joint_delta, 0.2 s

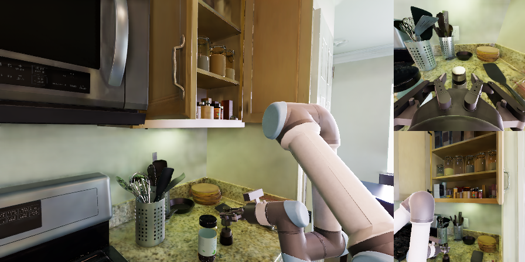R joints -214 -41 137 -254 -63 -9, 568 -85 126, 94 -8 -34, -10 -100 -2, 66. Camera 135 583 494, 68 -73 -4, -73 -68 2

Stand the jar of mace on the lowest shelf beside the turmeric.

R494456523521507497501
